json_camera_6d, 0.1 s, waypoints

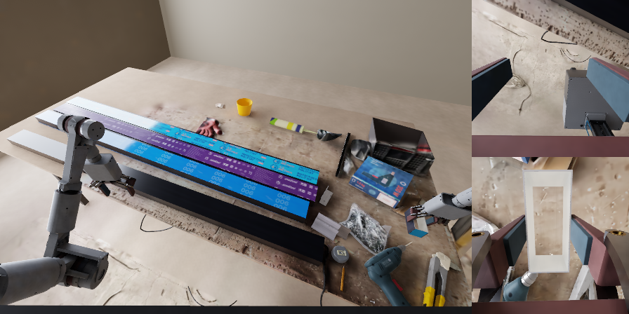R 686 242 771, 8 56 83, 92 27 -27, 43. L -409 133 728, -2 68 74, 100 0 2, 78. Base. Camera 803, 0 -71 -71
{"right": {"position": [0.686, 0.242, 0.771], "rotation": [0.378, -0.784, 0.492, 0.922, 0.273, -0.274], "gripper": 0.043}, "left": {"position": [-0.409, 0.133, 0.728], "rotation": [-0.012, -0.735, 0.677, 1.000, 0.002, 0.020], "gripper": 0.078}, "base": [0.000, 0.000, 0.000]}

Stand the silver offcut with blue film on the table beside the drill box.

{"right": {"position": [0.702, 0.250, 0.770], "rotation": [0.386, -0.781, 0.490, 0.919, 0.278, -0.280], "gripper": 0.000}, "left": {"position": [-0.409, 0.132, 0.728], "rotation": [-0.012, -0.736, 0.677, 1.000, 0.002, 0.020], "gripper": 0.078}, "base": [0.000, 0.000, 0.000]}
